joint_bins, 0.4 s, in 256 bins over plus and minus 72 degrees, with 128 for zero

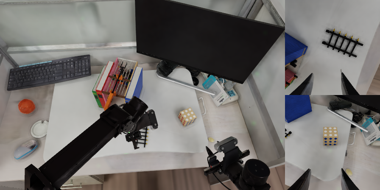R joints 4 19 27 -35 -11 -9, 213 -248 135, 84 28 -48, 33 -94 4, 46. L joints -41 101 91 -62 -7 36, 313 52 105, 25 -12 -96, -95 -24 -21, 45. Camera 38 24 851, 49 -2 -87, -4 -100 0

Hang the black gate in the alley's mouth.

109 121 127 126 119 128 135 122 160 160 100 123 149 133
